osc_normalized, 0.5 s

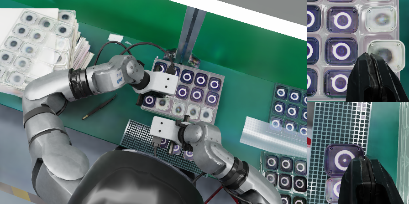R 169 15 43, -10 47 -88, 98 20 -1, 2. L 261 66 77, 9 -55 -83, -98 -18 1, 1. Camera 102 20 720, 20 9 -98, 43 -90 0

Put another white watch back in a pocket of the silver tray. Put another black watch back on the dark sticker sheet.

[-0.002, -0.004, -0.145, -0.002, 0.001, 0.013, 1.00, -0.003, -0.031, -0.110, 0.000, 0.000, 0.000, 1.00]
